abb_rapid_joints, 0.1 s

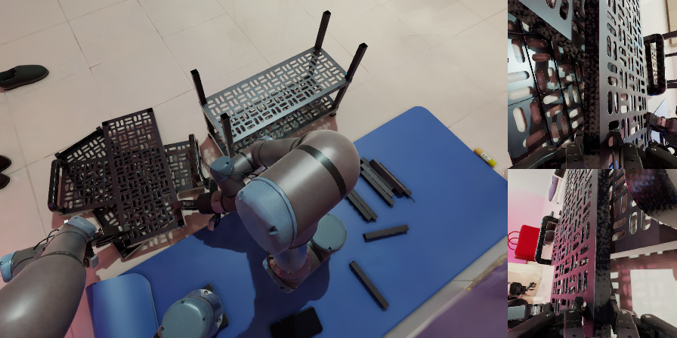R joints 98 -77 134 -19 47 52, 353 139 71, 47 76 -45, -8 -47 -88, 33. L joints 115 -70 122 -111 -139 225, 372 334 69, 1 -82 -57, -10 -57 82, 36. Camera -2 24 1003, 34 -20 -92, -51 -86 0
T_ROB_R: MoveAbsJ [97.8,-77.1,133.8,-18.7,47.4,52.2], vmax, fine, tool0;
T_ROB_R: g_MoveTo 33.3;
T_ROB_L: MoveAbsJ [115.2,-69.8,122.0,-111.5,-138.8,225.5], vmax, fine, tool0;
T_ROB_L: g_MoveTo 36.4;

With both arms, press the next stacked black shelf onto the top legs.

T_ROB_R: MoveAbsJ [98.9,-80.0,134.8,-21.1,47.4,57.3], vmax, fine, tool0;
T_ROB_R: g_MoveTo 0.0;
T_ROB_L: MoveAbsJ [116.1,-70.3,117.9,-101.8,-139.1,230.0], vmax, fine, tool0;
T_ROB_L: g_MoveTo 0.0;
